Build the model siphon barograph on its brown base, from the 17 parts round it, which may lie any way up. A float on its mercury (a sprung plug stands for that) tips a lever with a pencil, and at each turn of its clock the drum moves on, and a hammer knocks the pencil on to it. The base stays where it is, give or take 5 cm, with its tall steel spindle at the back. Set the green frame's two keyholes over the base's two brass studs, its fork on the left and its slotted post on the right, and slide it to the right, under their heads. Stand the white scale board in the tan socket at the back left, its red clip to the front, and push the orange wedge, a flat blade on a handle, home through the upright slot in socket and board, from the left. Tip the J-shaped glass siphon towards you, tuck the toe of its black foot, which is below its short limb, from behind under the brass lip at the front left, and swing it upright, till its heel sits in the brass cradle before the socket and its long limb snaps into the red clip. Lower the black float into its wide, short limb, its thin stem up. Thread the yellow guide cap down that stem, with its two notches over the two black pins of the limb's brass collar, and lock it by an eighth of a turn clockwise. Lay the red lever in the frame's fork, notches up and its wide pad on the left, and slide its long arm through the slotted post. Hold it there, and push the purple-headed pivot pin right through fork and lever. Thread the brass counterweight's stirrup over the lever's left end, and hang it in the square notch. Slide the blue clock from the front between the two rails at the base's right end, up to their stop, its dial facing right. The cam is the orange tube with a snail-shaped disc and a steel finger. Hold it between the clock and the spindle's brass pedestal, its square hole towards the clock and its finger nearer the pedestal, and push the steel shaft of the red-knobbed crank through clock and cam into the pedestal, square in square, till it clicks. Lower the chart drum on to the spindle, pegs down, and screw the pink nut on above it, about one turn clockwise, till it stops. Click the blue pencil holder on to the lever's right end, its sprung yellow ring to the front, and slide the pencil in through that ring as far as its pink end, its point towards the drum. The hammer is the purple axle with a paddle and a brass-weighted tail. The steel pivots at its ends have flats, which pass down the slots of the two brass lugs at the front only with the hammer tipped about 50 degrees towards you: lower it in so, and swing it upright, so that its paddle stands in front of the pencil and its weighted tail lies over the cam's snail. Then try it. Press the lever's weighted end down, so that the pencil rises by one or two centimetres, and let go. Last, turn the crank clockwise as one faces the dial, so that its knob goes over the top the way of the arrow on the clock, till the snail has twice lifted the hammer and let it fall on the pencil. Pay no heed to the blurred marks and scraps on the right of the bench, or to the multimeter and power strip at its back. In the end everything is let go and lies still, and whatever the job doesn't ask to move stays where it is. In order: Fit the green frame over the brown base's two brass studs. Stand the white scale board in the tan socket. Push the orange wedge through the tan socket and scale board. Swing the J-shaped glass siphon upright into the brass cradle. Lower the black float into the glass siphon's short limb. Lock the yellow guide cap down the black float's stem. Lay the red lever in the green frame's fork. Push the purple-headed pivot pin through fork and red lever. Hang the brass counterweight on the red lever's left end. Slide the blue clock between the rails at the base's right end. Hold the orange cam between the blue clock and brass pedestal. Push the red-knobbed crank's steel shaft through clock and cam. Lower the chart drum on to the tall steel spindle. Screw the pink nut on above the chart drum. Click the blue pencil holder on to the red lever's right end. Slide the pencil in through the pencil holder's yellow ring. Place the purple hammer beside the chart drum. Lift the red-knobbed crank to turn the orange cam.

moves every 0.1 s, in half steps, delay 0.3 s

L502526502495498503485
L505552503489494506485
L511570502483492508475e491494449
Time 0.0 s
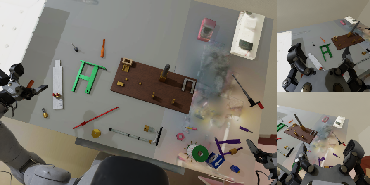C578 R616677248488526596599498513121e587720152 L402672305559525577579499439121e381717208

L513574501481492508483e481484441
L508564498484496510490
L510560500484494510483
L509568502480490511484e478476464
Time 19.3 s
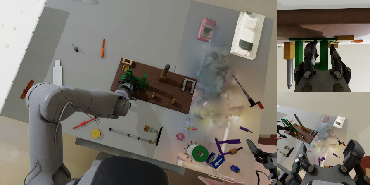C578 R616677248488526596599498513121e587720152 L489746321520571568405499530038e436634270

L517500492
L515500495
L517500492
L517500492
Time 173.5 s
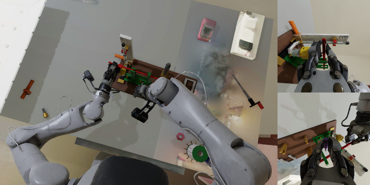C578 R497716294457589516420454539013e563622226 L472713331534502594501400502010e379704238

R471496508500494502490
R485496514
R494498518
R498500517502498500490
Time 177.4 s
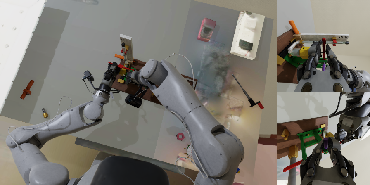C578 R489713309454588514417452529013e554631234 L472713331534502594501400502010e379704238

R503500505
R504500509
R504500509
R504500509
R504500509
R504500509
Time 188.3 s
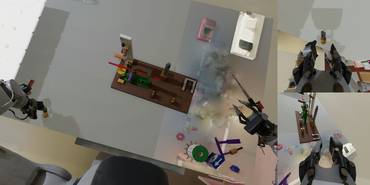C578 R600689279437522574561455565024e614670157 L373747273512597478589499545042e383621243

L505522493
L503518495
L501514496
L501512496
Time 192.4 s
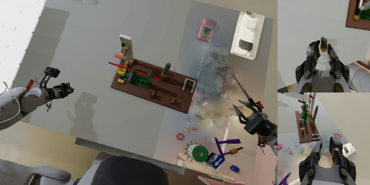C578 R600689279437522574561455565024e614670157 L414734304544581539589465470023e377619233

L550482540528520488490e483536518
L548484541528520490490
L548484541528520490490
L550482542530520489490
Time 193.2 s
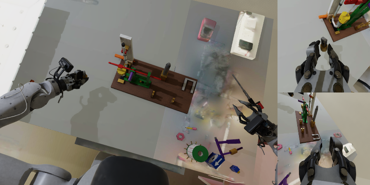C578 R600689279437522574561455565024e614670157 L435727319569553549568475431023e370636238

L556488541527520490490
L534496525516514497490
L531498522512510497490
L535490527515510495490
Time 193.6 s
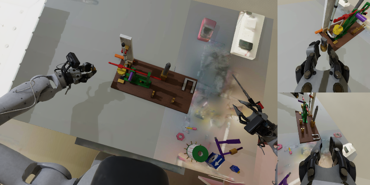C578 R600689279437522574561455565024e614670157 L446722328580536548555486418023e371644245

L539488526515512495490e525518531
L527494519512508497490e517518521
L523496509508504498490
L523496503
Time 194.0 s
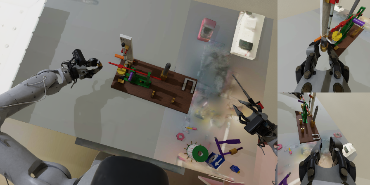C578 R600689279437522574561455565024e614670157 L454721332585528544547493412023e377646253

L521496502
L518496500502502500490
L514496499
L513496501504502499490
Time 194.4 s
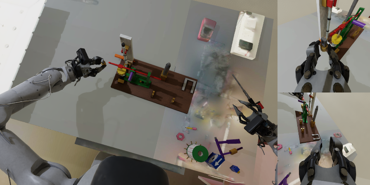C578 R600689279437522574561455565024e614670157 L458720334587525542545497411023e380648256

L513496501
L513496501
L511496502
L508496500
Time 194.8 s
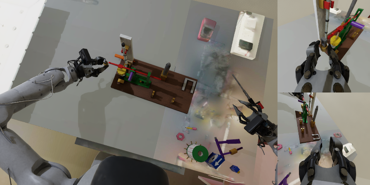C578 R600689279437522574561455565024e614670157 L461720333588525542543498410023e381648257

L502498502
L501498504
L501496504
L501496504
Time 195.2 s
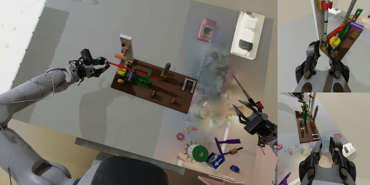C578 R600689279437522574561455565024e614670157 L462720333588524541543498410023e381648258

L501496504
L501496504
L501496504
L501496504
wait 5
L506500499
L509502496
L509502494
L508502492
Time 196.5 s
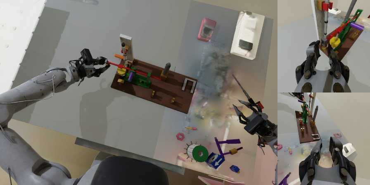C578 R600689279437522574561455565024e614670157 L463720333588524542543498410023e381648258

L509502494
L509502494
L509500496
L509502494
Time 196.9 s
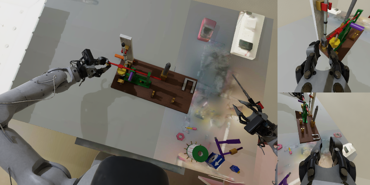C578 R600689279437522574561455565024e614670157 L464720333587524542544499410023e382648258

L511502494
L507502494
L503502495
hold
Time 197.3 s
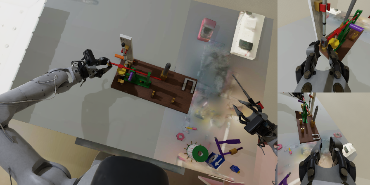C578 R600689279437522574561455565024e614670157 L465720332587524542544499410023e382647258

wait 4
L506500499
L510500498498500498490
L514500497
L514500497498502498490
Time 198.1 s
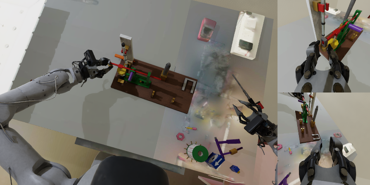C578 R600689279437522574561455565024e614670157 L466720332588524542543499410023e382647258

L510500498
L504500501
hold
L501502504
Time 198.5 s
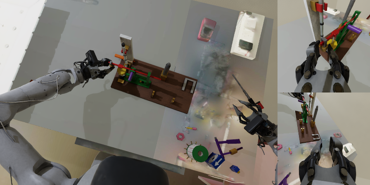C578 R600689279437522574561455565024e614670157 L468720331588524541543497410023e383648259

L500504502
L500506502
L500508502
L500504502
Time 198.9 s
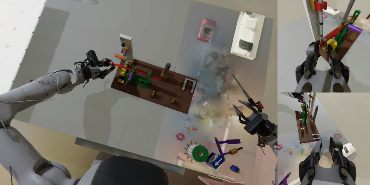C578 R600689279437522574561455565024e614670157 L469721331588524541543496410023e384648260

hold
hold
hold
L500500502500500500514
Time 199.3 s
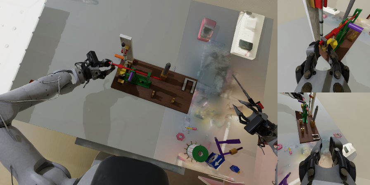C578 R600689279437522574561455565024e614670157 L469722331588524541543496410023e384649260

L500500502500500500510
L500500502500500500508
hold
hold
hold
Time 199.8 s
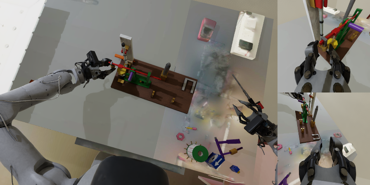C578 R600689279437522574561455565024e614670157 L469722331588524541543496410031e384649260

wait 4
R499514478496492491516 L477494489
R500528455494482483516 L456488479
R506528452494480481522 L440480476491496496500
R506528454491482479514 L437472475482492492500
R503522467493488485508 L451474484486492493500e449506446
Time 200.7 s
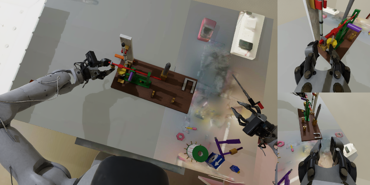C578 R599692276434527570555453569033e614671157 L466721330588524540542496409031e382648258

R500534461492486483500 L454470487484492491500e450514441
R500530471492490490500 L471478490489496494500
R500512490489496498500 L488488501
R501518477488490490500 L475484489489496494500
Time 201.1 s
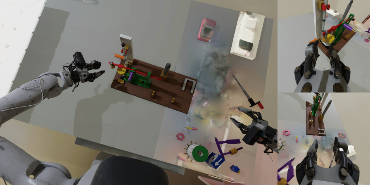C578 R600696268430537562539448576050e614670156 L455717326588525541546485412031e372648248

R500522473487488486500 L470482486486494493500
R501530465482484483500e502462508 L459470489483490489500
R500538453481478478500e503456512 L451462482475492487500
R499536459481478480500e503458514 L465470491485492489500
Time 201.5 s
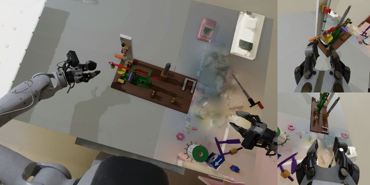C578 R600699264429543556531447579050e614668155 L450713324587524542547477415031e367650241

R500542451482474473500e501456516 L470464494487492486500
R498548443481468467500e499446516 L457462483476492485500
R497548441481468467500 L446444485473488479500
R497540449483472471500 L442440488475486481500e496544444
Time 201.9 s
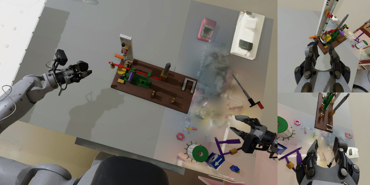C578 R600702259430553548519449584050e614664156 L442708321587525543550462422031e360660227

R500534453486474472500e487424517 L443452484474488485500
R500530453488474474500e484414520 L443458482472488486500
R505534448483476471500 L445456481472488486500
R505534448484476473500 L445456481474490485500
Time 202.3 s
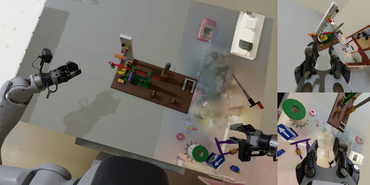C578 R600710248435571527490457590050e613654158 L432699318586524545550441436031e357676214

R501520469492484483500 L465470489486494491500
R499520469493486485500e481448516 L461472490486494491500
R502526461491480477500e476438520 L451466484479492488500
R504522464489484480500 L457472491486492493500
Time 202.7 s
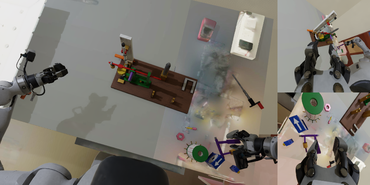C578 R600716239446584510468469590050e610641161 L421691315585524546547426452031e358680207

R502524463490484482500 L463474490489494494500e497492488
R502532452489478476500 L458470485484494491500e497490488
R499534449489476476500 L470480492491496496500
R500528455491480479500e481468508 L489496498
